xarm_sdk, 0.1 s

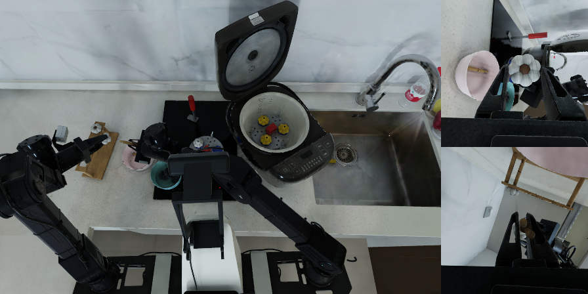R 369 258 342, 40 83 -39, -90 27 -34, 9. L 370 339 377, 64 -71 -30, 3 -37 93, 38. Camera 20 -43 1116, 39 0 -92, -3 -100 -1
right.set_servo_cartesian([368.8, 258.2, 342.2, -139.2, 58.6, -70.4])
right.set_gripper_position(76)
left.set_servo_cartesian([370.3, 339.4, 376.6, 107.8, -12.3, 37.8])
left.set_gripper_position(321)

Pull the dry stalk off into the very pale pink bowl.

right.set_servo_cartesian([368.7, 258.2, 342.0, -139.4, 58.6, -70.5])
right.set_gripper_position(0)
left.set_servo_cartesian([370.2, 339.3, 376.8, 107.8, -12.3, 37.8])
left.set_gripper_position(0)
